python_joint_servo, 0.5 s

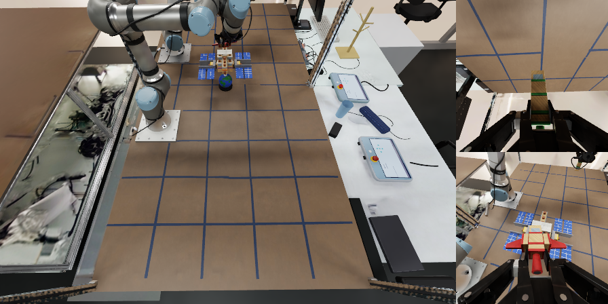R joints 81 -95 89 -66 -59 -120, 423 -170 410, -18 57 -80, 96 27 -2, 31. L joints -70 -106 -97 -46 132 119, 591 630 294, 2 71 -71, -100 3 0, 32. Camera 434 -1131 991, -1 49 -87, 100 -1 -1
right.servo_j([1.407, -1.663, 1.552, -1.150, -1.024, -2.097])
right.gripper.move(0.031)
left.servo_j([-1.227, -1.857, -1.698, -0.799, 2.307, 2.079])
left.gripper.move(0.032)

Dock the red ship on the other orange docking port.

right.servo_j([1.004, -1.741, 1.705, -0.823, -0.765, -2.468])
right.gripper.move(0.000)
left.gripper.move(0.000)
